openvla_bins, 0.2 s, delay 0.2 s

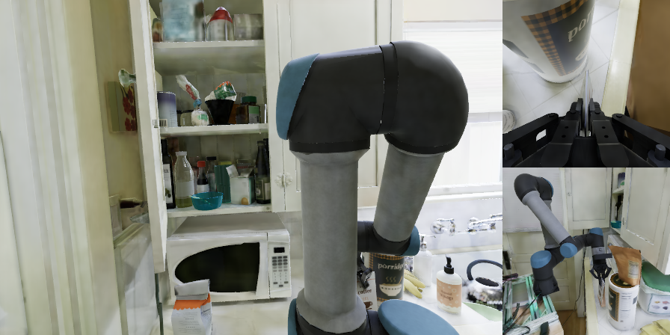R 345 353 752, 44 88 18, 26 6 -96, 5. Camera 575, -4 -100 -8

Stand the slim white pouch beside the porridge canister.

128 135 128 128 128 128 0
